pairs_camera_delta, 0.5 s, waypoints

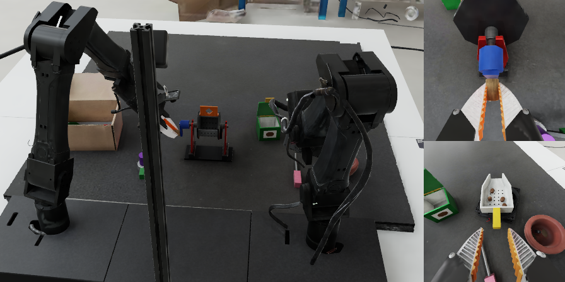R 249 2 1250, 29 7 95, 91 28 -30, 34. L -101 -25 1300, 67 63 40, -7 59 -80, 15. Camera 813, 0 -81 -59

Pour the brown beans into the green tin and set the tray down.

R: position x=+1 y=+4 z=+2 rotation rx=-0.8 ry=+0.8 rz=+0.7 grip=+1 | L: position x=+0 y=+0 z=+0 rotation rx=-0.1 ry=-0.2 rz=+0.1 grip=-15
